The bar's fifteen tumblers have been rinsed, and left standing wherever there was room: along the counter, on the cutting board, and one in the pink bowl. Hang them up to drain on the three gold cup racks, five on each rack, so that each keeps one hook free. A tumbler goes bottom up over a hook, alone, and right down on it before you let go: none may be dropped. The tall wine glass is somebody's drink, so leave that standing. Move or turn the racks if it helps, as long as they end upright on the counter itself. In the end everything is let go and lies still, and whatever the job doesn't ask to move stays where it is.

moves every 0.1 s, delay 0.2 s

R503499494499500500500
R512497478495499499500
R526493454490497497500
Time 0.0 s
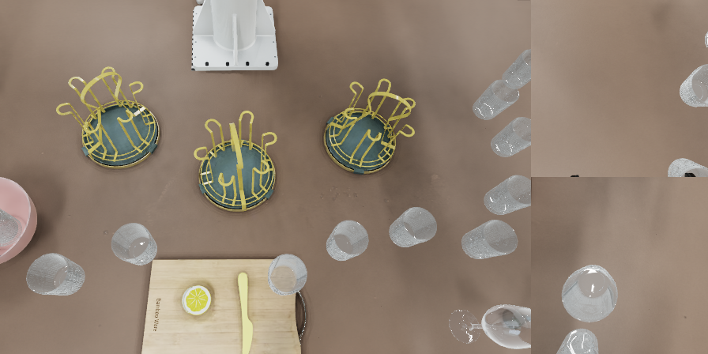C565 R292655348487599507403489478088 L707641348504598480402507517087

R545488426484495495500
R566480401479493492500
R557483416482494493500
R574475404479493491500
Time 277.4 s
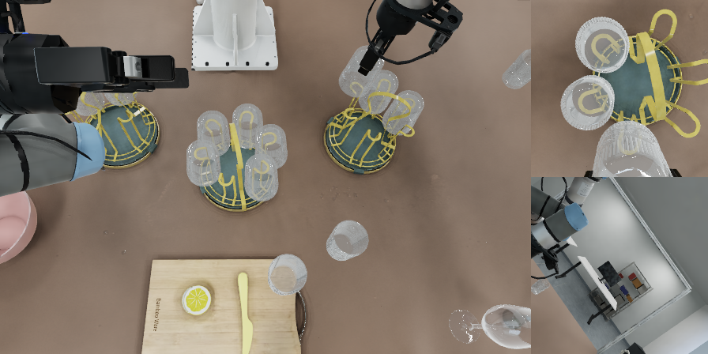C565 R486568309600500506503418442087 L566645385494600506446502416066

L500524499
L500525499
L501525500
L501520500
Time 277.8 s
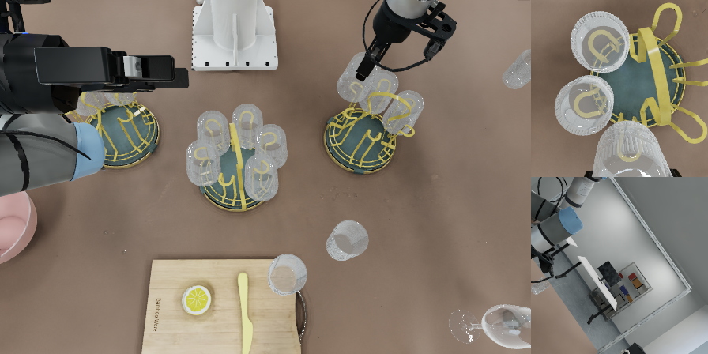C565 R486568309600500506503418442087 L566651385494600506446502416066

L501520500
L500520500
L500522500
L500524500
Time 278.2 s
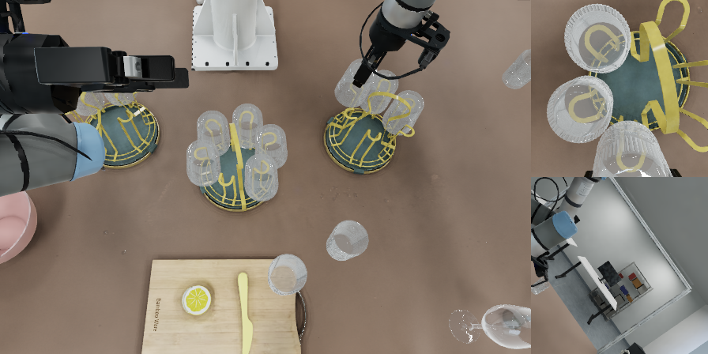C565 R486568309600500506503418442087 L566655385494600506446502416066

L500525500
L500525500
L500520500
L500517499
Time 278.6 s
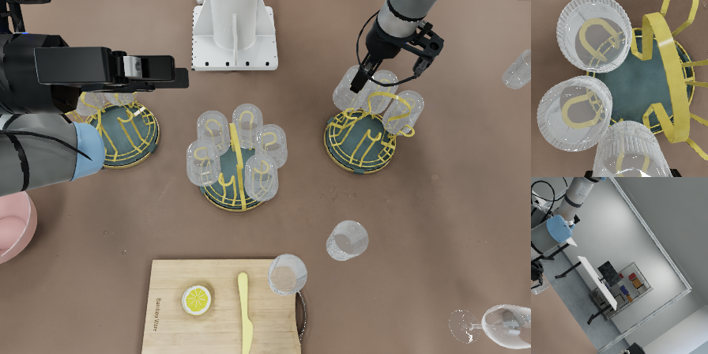C565 R486568309600500506503418442087 L566661385494600506446502416066

L500515499
L501513499
L501512500
L501509500
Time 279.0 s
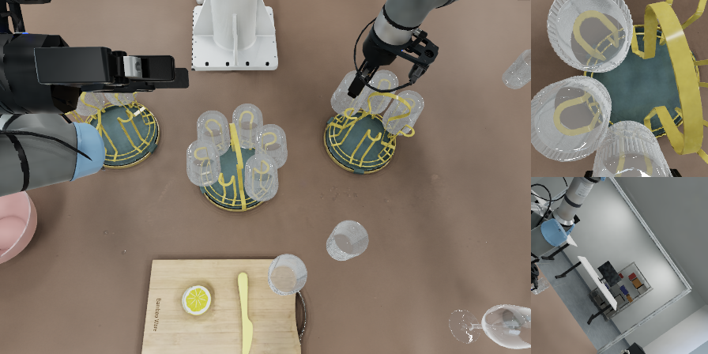C565 R486568309600500506503418442087 L566665385494600506446502416066

L500507500
L500505500500500500514
L500504500500500500513
L500503500500500500513
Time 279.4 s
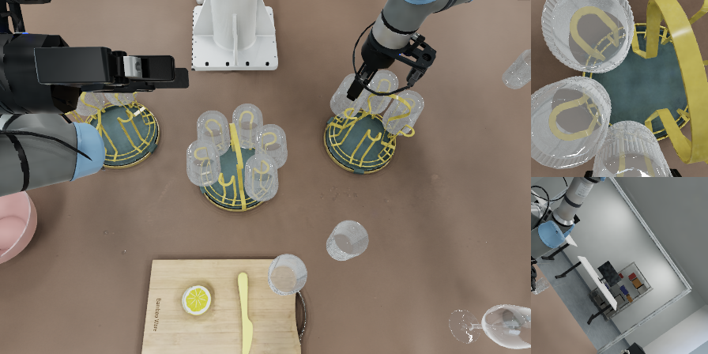C565 R486568309600500506503418442087 L566667385494600506446502416066

L500501500500500500513
L500495499500500500510
L501489499
L501483499
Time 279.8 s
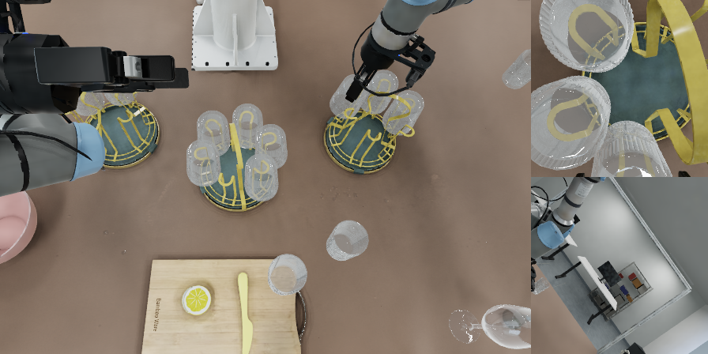C565 R486568309600500506503418442087 L566667385494600506446502416079

L500477499
L500475499
L500474499
L500476499
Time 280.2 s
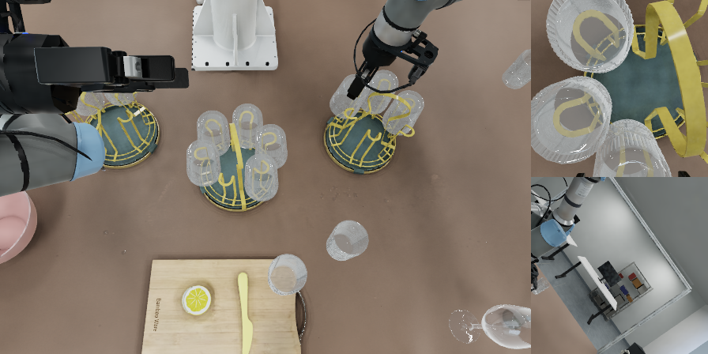C565 R486568309600500506503418442087 L566663385495600506446502416079

L500476499
L500476499
L500476499
L500475499
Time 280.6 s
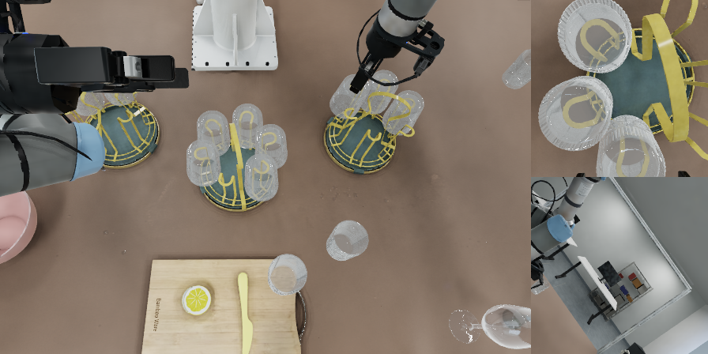C565 R486568309600500506503418442087 L566657385495600506446502416079

L500475499
L500474500
L500476500
L500476500
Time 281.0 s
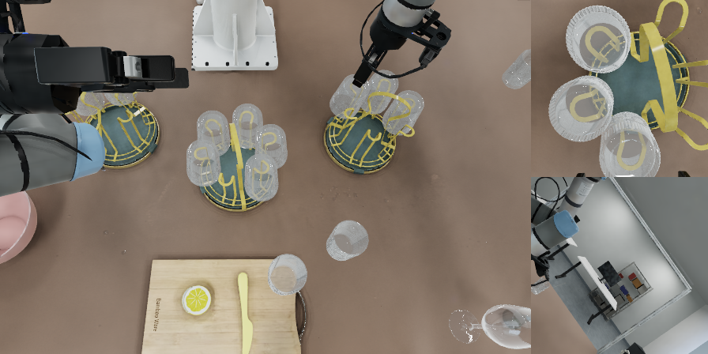C565 R486568309600500506503418442087 L566652385495600506446502416079

L500476499
L500475499
L500475499
L500474499
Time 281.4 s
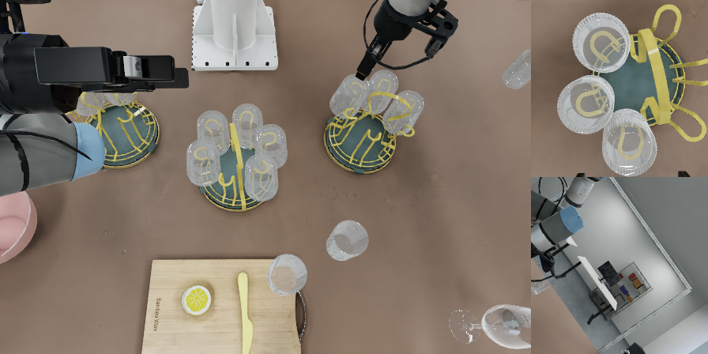C565 R486568309600500506503418442087 L566646385495600506446502416079

L500474499
L500476499
L500482499
L500488499
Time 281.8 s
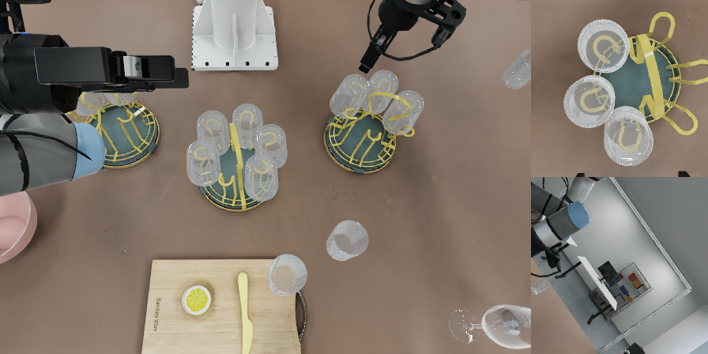C565 R486568309600500506503418442087 L566640385495600506446502416079

L500493499
L500496499
L500498500
hold
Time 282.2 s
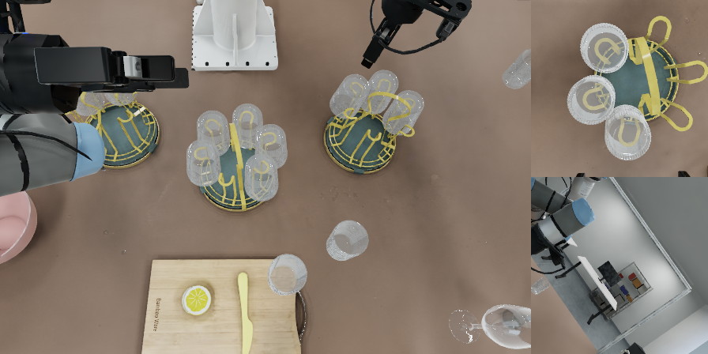C565 R486568309600500506503418442087 L566637385495600506446502416079

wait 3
L506504495
L522511481500498498500
L550521461499494495500
L585531440499490492500
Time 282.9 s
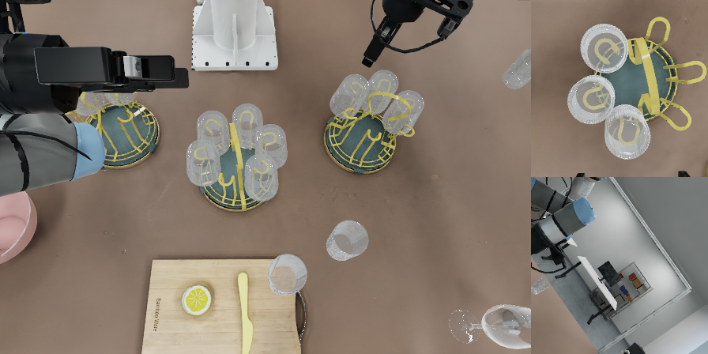C565 R486568309600500506503418442087 L566637384494600506446502416079

L626539424499486490500
L610532437500488491500
L642534435500485491500
L610524455500488494500
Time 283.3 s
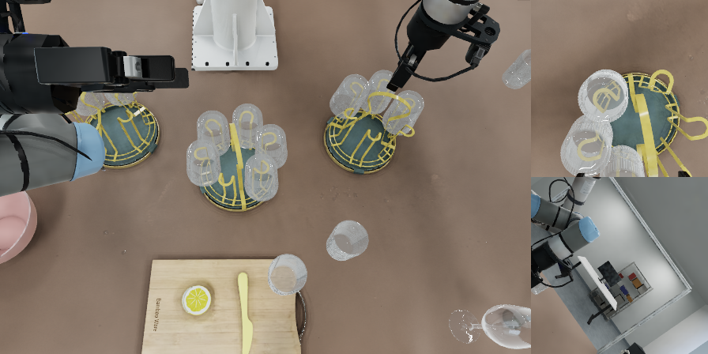C565 R486568309600500506503418442087 L588645370501600505454505411079

L647526455501484494500
L615519469501488496500
L656521474501484496500
L622515484501487497500
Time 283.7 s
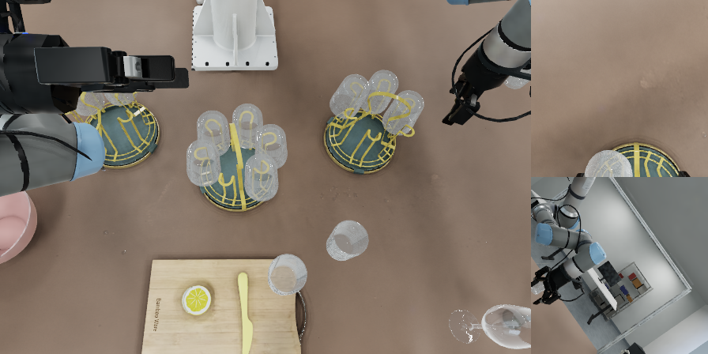C565 R486568309600500506503418442087 L618651358506600506465507407079

L660517495501483498500
L624513501500487499500
L656515517500483500500
L619512518500487501500
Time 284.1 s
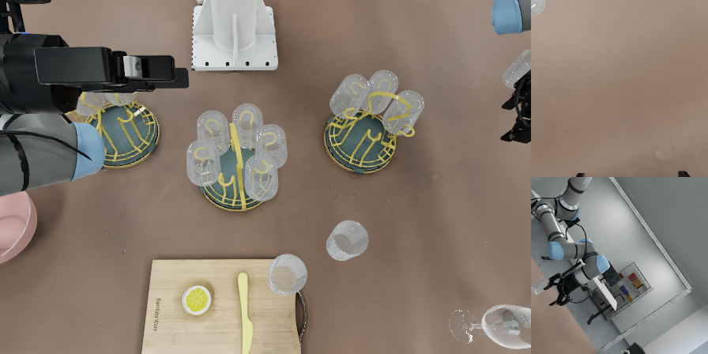C565 R486568309600500506503418442087 L656656354507599507478509403079

L642515536500483502500
L607511531500487502500
L621514547499485503500
L621516559498484504500
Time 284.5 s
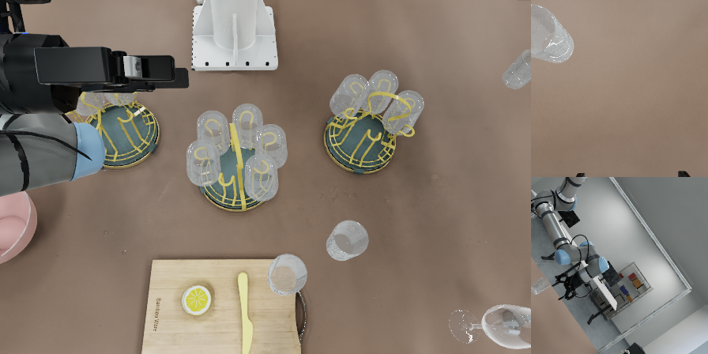C565 R486568309600500506503418442087 L684658360506600508489509401079

L596514550499488504500
L586514552498488504500
L564512543499491503500
L543509531499494502500
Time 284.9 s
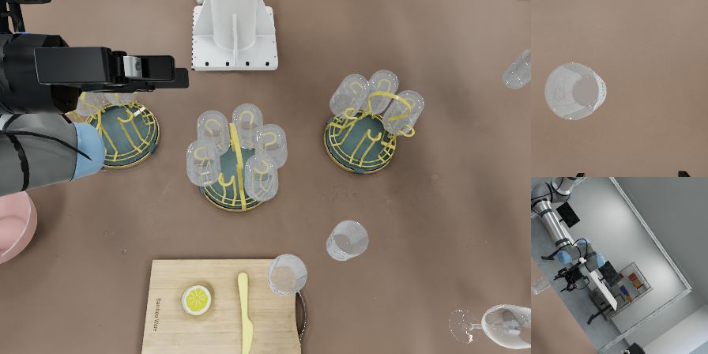C565 R486568309600500506503418442087 L712662373502600507501507400079

L526506520500496502500
L514503511
L507502506
L504501503
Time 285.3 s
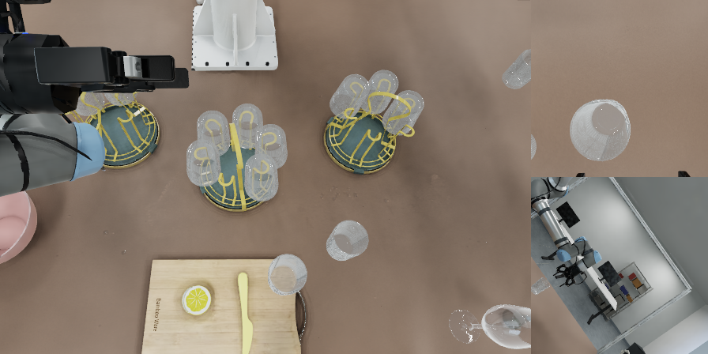C565 R486568309600500506503418442087 L720663379500600507505507400079

L502501502
L501501502
hold
hold
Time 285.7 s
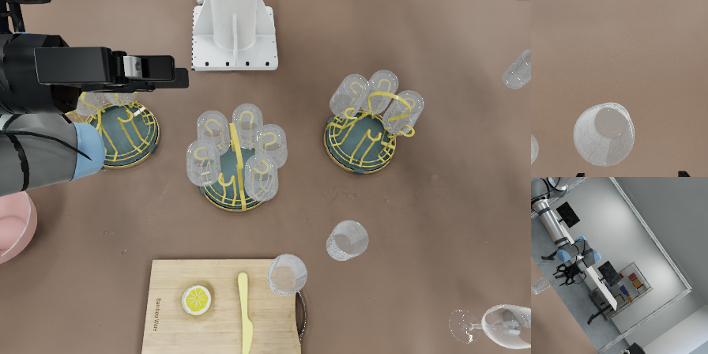C565 R486568309600500506503418442087 L721664379499600507505507400079

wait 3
L501505499499500499466
L503511499499500499466
L505516499499500499466
L507520500
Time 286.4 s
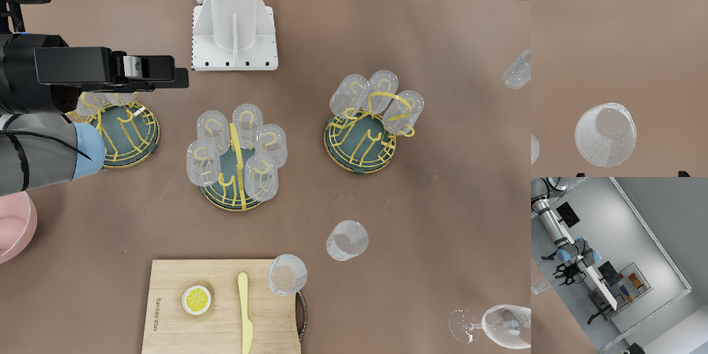C565 R486568309600500506503418442087 L721665380500600507506507400072

L507521500500500500481
L507522500500501500488
L507523499500501500492
L506523498500501500492
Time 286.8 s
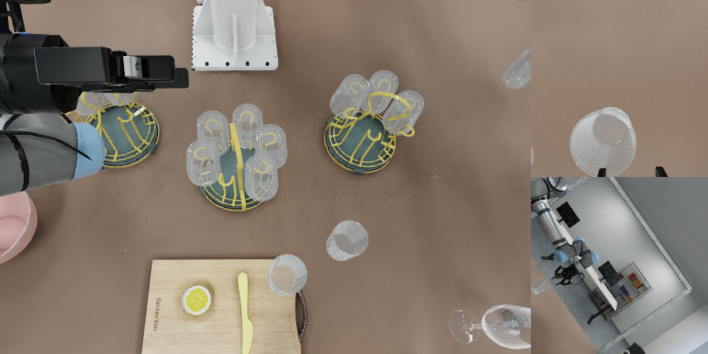C565 R486568309600500506503418442087 L722669380500600506506506400045

L507524498500500500492
L506523498
L505523499
L503523499
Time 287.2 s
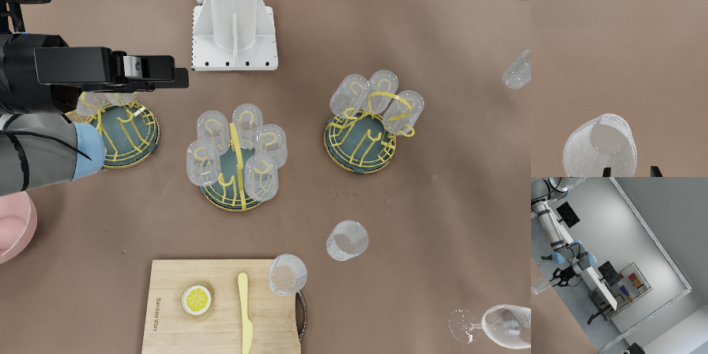C565 R486568309600500506503418442087 L724675380500600507505507400037

L501522499
L500521499
L500519499
L499515499
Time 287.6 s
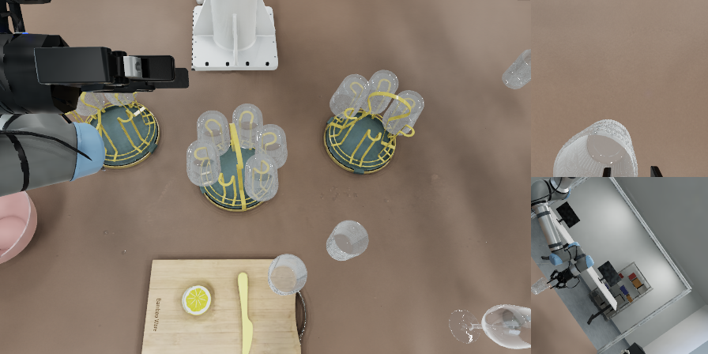C565 R486568309600500506503418442087 L725681380500600507506507400037

L499514499
L499513499
L500510499
L500508498500501500463
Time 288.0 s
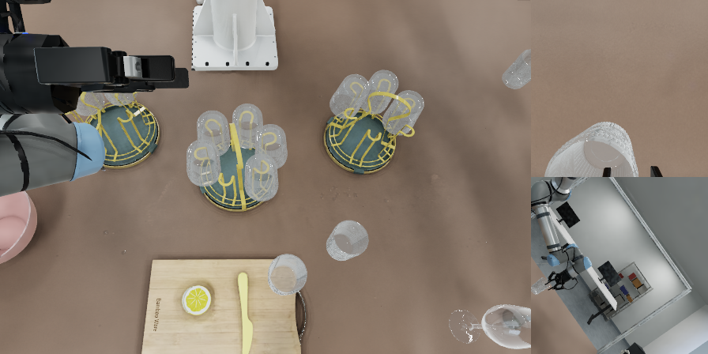C565 R486568309600500506503418442087 L725684380500600507506507400037

L500507498500501500463
L500504498500501500463
L499502499
L499500499500500500478
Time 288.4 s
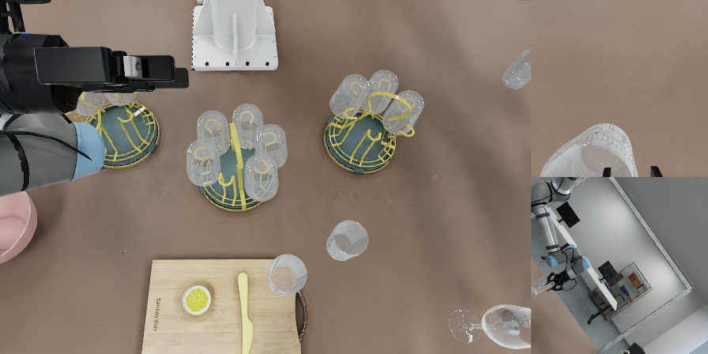C565 R486568309600500506503418442087 L725686380500600507505507400022

L499499499500500500492
L499493499500500500493
L500487499500500500493
L500481499500500500493
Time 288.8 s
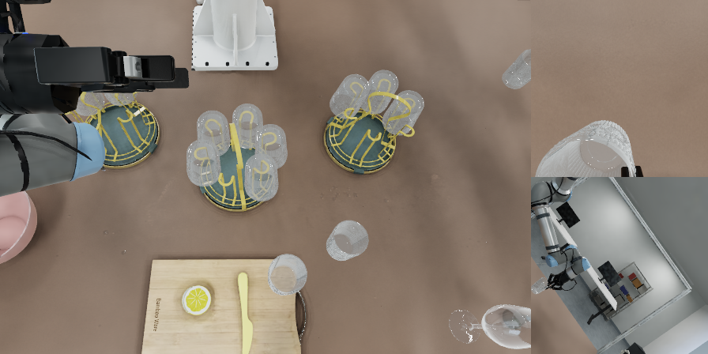C565 R486568309600500506503418442087 L725686380500600507505507400007

L500479499
L500483499
L500489499
L500493499
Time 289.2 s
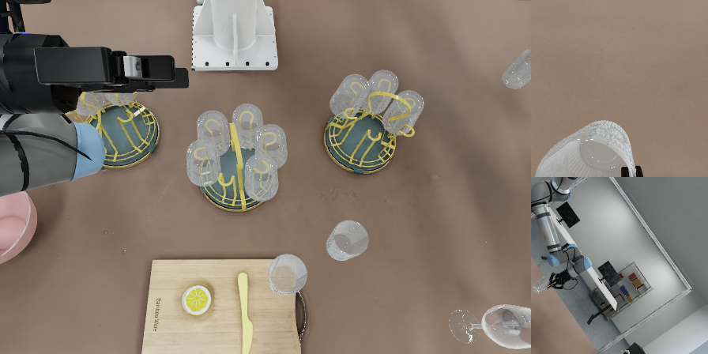C565 R486568309600500506503418442087 L725682380500600507505507400007

L499496499
L499498499
hold
hold
